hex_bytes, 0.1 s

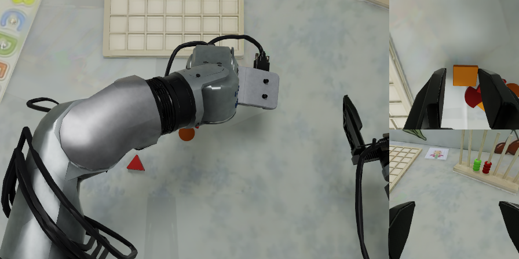R 241 576 117, -16 32 94, 99 1 17, 82. L 20 670 137, 2 100 1, -10 2 -99, 31. Camera 686, 0 99 13, 100 0 0

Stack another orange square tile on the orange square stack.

8008008008008008000007FF802806800800800A18
